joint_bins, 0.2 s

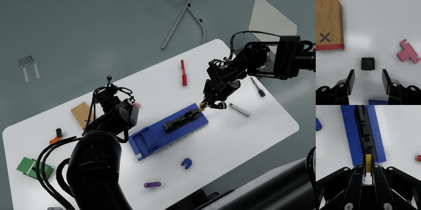R joints 80 -39 -8 77 -125 23 44, 384 -163 109, 7 43 -90, 98 -18 -1, 10. L joints -94 3 50 -51 0 -23 27, 503 169 60, 33 4 -94, 11 -99 0, 54. Camera 136 167 847, 40 -20 -89, -45 -89 0

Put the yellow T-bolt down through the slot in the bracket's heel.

131 133 120 124 128 118 128 0 128 128 127 128 129 128 129 157
